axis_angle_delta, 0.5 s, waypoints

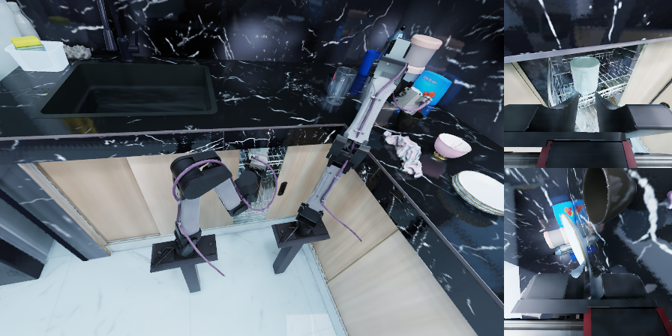R 258 -548 116, 19 -86 -47, -8 46 -88, 7. L 249 -79 -187, 91 -38 16, -39 -92 -1, 33. Camera -331 150 416, 65 -24 -72, -22 -97 11

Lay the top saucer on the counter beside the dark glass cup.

right position: 3.1 -0.7 -6.0; rotation: 0.67 0.50 0.55 3.1; gripper: 0.0
left position: 0.0 0.0 0.0; rotation: -0.97 0.25 -0.07 0.2; gripper: 3.4
